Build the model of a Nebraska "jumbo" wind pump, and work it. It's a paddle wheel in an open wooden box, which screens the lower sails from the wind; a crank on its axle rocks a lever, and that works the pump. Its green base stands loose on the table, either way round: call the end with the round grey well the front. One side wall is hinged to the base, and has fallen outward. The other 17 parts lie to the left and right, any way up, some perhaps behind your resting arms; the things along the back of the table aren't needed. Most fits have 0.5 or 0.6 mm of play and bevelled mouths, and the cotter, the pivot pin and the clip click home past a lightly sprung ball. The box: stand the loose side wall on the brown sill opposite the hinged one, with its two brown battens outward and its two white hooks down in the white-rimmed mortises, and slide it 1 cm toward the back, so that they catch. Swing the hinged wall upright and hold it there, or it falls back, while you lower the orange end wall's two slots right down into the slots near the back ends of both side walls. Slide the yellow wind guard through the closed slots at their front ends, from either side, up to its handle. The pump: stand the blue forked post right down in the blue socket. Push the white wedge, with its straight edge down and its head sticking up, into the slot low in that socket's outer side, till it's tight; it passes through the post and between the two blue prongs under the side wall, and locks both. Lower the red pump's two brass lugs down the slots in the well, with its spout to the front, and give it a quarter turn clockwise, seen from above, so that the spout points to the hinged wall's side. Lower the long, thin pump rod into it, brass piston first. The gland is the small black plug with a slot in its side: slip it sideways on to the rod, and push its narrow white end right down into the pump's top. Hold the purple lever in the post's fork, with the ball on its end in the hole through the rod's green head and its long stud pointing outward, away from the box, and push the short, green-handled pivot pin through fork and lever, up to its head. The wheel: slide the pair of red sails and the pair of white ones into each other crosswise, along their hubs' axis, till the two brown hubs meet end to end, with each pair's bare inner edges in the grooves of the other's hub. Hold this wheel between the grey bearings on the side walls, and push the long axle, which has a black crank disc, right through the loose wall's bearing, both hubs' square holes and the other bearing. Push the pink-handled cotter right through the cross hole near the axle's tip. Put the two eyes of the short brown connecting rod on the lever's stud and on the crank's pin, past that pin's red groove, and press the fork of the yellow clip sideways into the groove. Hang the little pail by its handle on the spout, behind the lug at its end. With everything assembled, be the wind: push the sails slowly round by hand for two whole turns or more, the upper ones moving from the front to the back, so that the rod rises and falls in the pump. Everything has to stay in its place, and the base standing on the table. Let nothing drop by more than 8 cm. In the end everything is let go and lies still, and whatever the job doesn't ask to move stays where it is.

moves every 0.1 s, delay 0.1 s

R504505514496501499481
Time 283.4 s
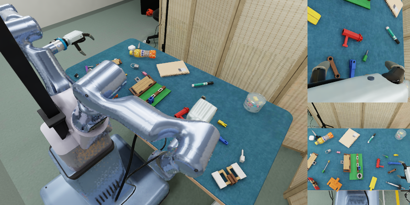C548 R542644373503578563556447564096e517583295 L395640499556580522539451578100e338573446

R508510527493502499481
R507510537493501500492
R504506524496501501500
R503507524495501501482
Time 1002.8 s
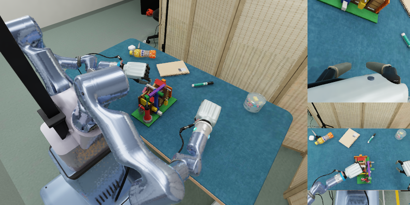C548 R546652377484582554547458578027e495598279 L487653423555584504578450463000e365622431

L500523500
L500523500
L506511506
L511499512
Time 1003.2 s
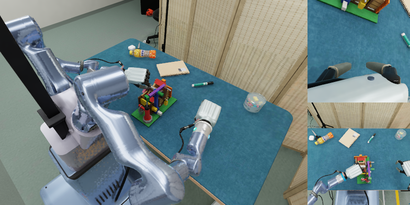C548 R546652377484582554547458578027e495598279 L487660424554584504579451463000e367624430

L514490515
L513490516
L513493517
L514496518
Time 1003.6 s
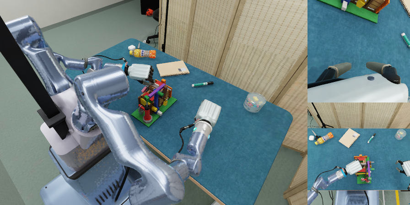C548 R546652377484582554547458578027e495598279 L493656430555584504579450463000e372623434

L514500517
L515502517
L514506516
L514508514
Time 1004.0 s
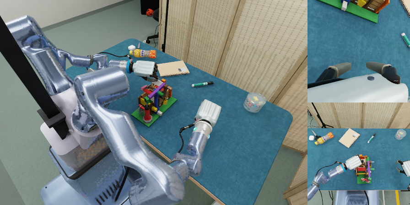C548 R546652377484582554547458578027e495598279 L498658437554584504579451463000e380621437

L513512512
L512514511
L507508505
L503501500
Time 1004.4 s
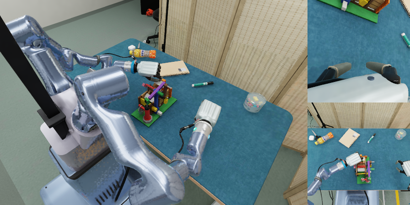C548 R546652377484582554547458578027e495598279 L502663442554584504579451463000e386621439

L500476497
L498454497
L488465489
L478491482
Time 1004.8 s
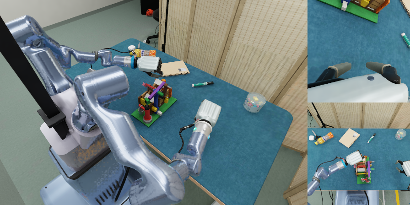C548 R546652377484582554547458578027e495598279 L501650438556583503578449463000e381619440

L475504477
L483502486
L486502489
L487502489
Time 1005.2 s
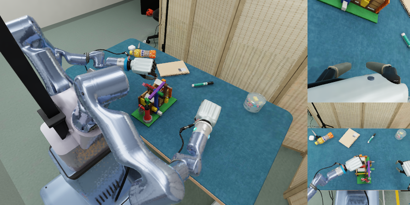C548 R546652377484582554547458578027e495598279 L493650430555583504578450463000e371621437

L488501488
L490501491
L491501493
L493502495
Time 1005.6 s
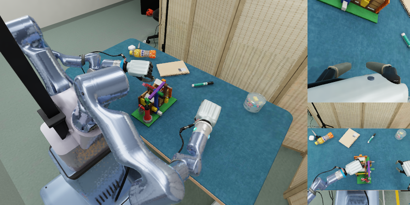C548 R546652377484582554547458578027e495598279 L490650426555583504578450463000e367621434

L494502496
L494501495
L494501495
L494501496
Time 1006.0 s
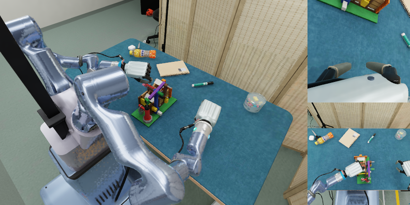C548 R546652377484582554547458578027e495598279 L488650424555583504578450463000e365621433

L496501498
L498501500
L499502501
L499502501
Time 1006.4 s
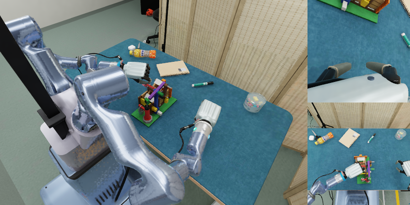C548 R546652377484582554547458578027e495598279 L487651423555584504579450463000e364622432

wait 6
L500509500
L500518500
L500522500
L501521499
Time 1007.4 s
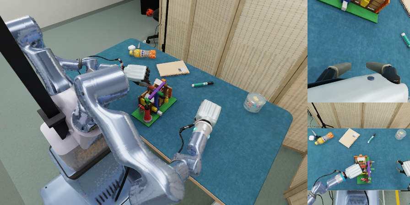C548 R546652377484582554547458578028e495598279 L487657423555584504579451463000e365623431

L505510504
L510500510
L513491513
L512489513
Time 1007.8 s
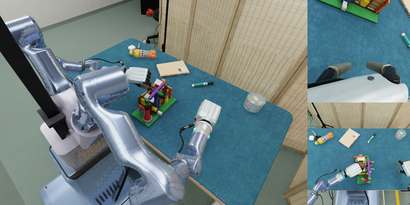C548 R546652377484582554547458578028e495598279 L490659427555584504579450464000e370624431

L512490514
L513493514
L513496514
L513497514
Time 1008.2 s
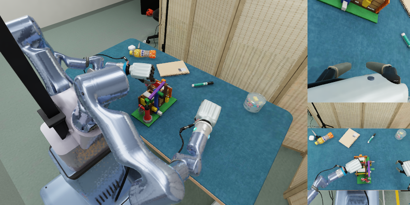C548 R546652377484582554547458578028e495598279 L494657432554584504579451464000e374623435

L513500514
L514502514
L513505513
L513506511
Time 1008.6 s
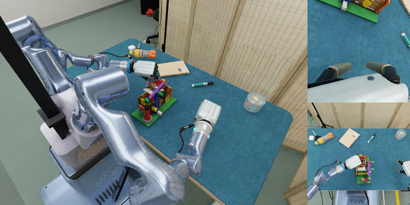C548 R546652377484582554547458578028e495598279 L499659439554584505579451463000e382622438

L512509509
L511510508
L507505503
L504499500
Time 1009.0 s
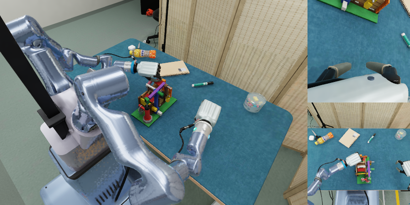C548 R546652377484582554547458578028e495598279 L502663442554584504579451463000e385620439

L501474497
L500452497
L489464489
L478490481
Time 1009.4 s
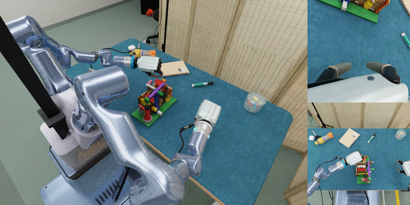C548 R546652377484582554547458578028e495598279 L500650437555583504578450463000e379620440

L476503476
L484499485
L487500488
L488500488
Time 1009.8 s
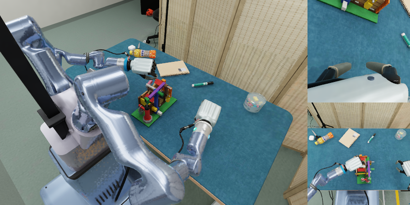C548 R546652377484582554547458578028e495598279 L494651431555584504579450463000e371621437

L489500487
L491499490
L492500492
L494500494
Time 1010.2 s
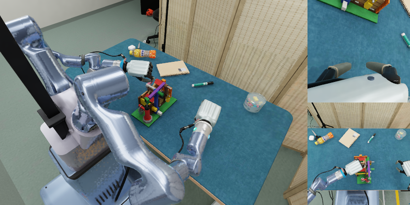C548 R546652377484582554547458578028e495598279 L489651426555584504579450463000e367621434

L495500495
L495499494
L495499494
L495499495
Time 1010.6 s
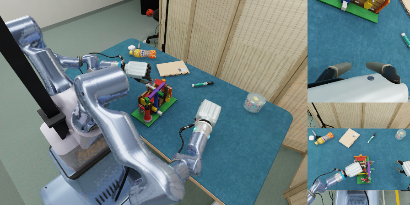C548 R546652377484582554547458578028e495598279 L488651424555584504579450463000e365622433

L497500497
hold
hold
hold
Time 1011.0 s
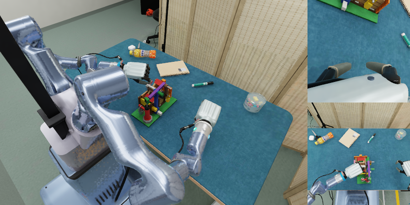C548 R546652377484582554547458578028e495598279 L487651423555584504579450463000e364622431

hold
L500509500
L500518500
L500523500
L500521500
L506510506
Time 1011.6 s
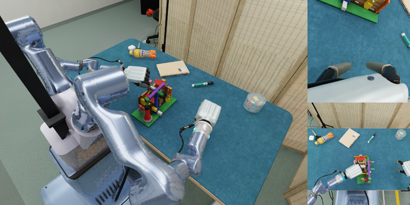C548 R546652377484582554547458578028e495598279 L487659423555584504579451463000e366624430

L511498512
L515489514
L514489515
L514492517
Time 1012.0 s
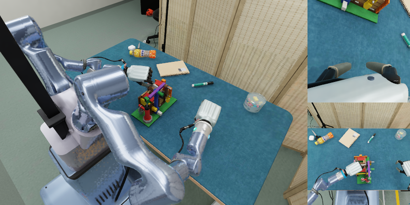C548 R546652377484582554547458578028e495598279 L491657428555584504579450464000e371623432

L515495517
L515499516
L515501516
L515505515
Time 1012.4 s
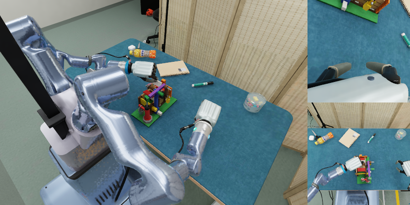C548 R546652377484582554547458578028e495598279 L497657436554584504579451464000e378622436

L515507513
L513511511
L512512510
L508507505
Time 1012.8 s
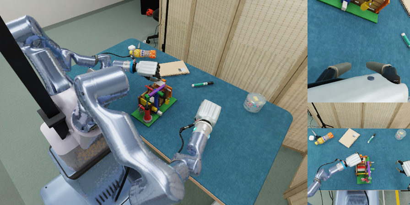C548 R546652377484582554547458578028e495598279 L501662442554584505579451463000e385621438

L504500499
L501475497
L499452497
L488464489
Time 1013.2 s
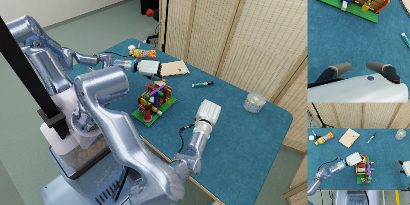C548 R546652377484582554547458578028e495598279 L502653440555584502578449464000e383621439

L478490481
L476504476
L485500485
L488500488
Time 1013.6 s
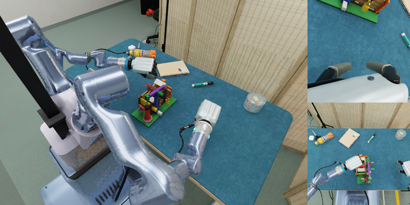C548 R546652377484582554547458578028e495598279 L494651431555584504578450463000e372621437

L488500487
L488501487
L490501491
L492500492
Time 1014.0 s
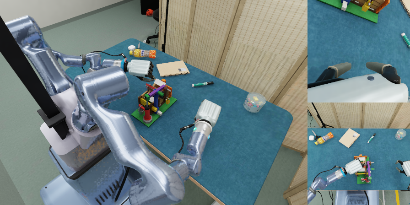C548 R546652377484582554547458578028e495598279 L490651427555584504579450463000e368621435

L494500493
L495500495
L495500495
L495500495
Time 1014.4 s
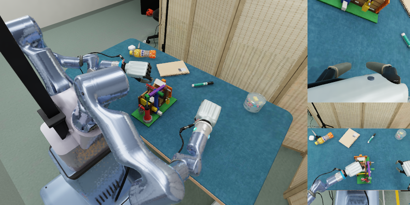C548 R546652377484582554547458578028e495598279 L488650424555583504579450463000e365622433

L495501495
L496501498
hold
hold
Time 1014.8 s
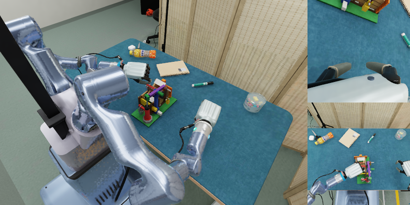C548 R546652377484582554547458578028e495598279 L487651423555584504579450464000e364622432

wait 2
L500509500
L500518499
L500523500
L501522499
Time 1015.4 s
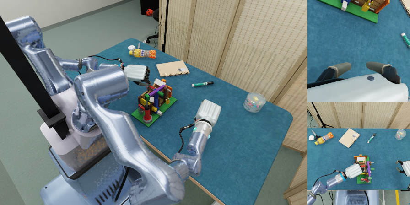C548 R546652377484582554547458578028e495598279 L487657423555584504579451463000e365623430

L506510506
L511498511
L515489514
L514490515e513493518
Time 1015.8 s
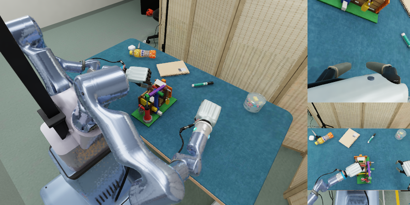C548 R546652377484582554547458578028e495598279 L490658427555584504579450463000e370624431

L515492516
L515495517
L515499517
L515501516
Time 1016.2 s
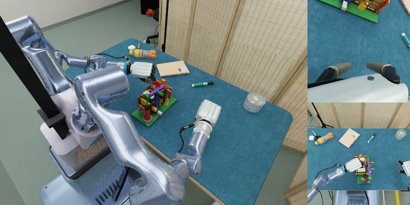C548 R546652377484582554547458578028e495598279 L495657434555584504579451463000e376622436

L515505515
L515507513
L513511511
L512513510
